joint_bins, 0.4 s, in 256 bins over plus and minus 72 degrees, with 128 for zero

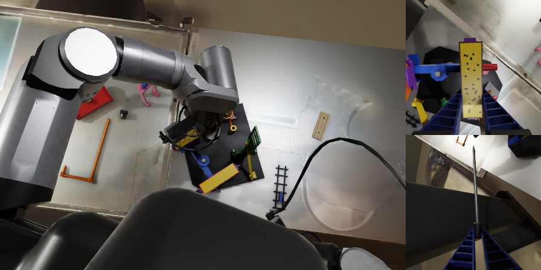R joints -15 -81 61 -123 67 -38 52, 73 -128 160, -22 76 -61, 59 -40 -70, 13. L joints -91 33 -101 -78 -79 -69 64, 334 90 142, -22 15 -96, 60 80 -2, 30. Camera 140 -1 973, 23 9 -97, 35 -94 0

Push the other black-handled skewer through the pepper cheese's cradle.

128 128 128 128 128 128 128 0 128 131 127 124 129 129 113 1
